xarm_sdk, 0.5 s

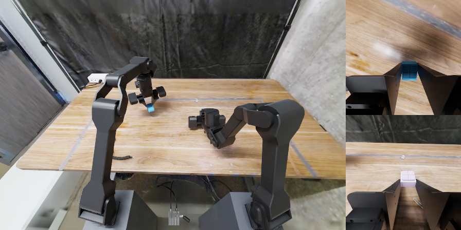R 443 -133 14, 92 4 -39, 5 -100 1, 28. L 477 172 72, 11 6 -99, 40 -91 -1, 28. Camera -54 22 545, 69 2 -72, 2 -100 -1
right.set_servo_cartesian([442.9, -132.7, 13.6, 179.2, -67.3, 3.4])
right.set_gripper_position(282)
left.set_servo_cartesian([477.2, 172.2, 71.6, -179.4, -6.9, 23.8])
left.set_gripper_position(273)

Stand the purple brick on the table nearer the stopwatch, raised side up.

right.set_servo_cartesian([437.9, -111.9, 33.0, 179.4, -67.2, 5.4])
right.set_gripper_position(225)
left.set_servo_cartesian([477.2, 172.2, 71.6, -179.4, -7.0, 23.8])
left.set_gripper_position(163)
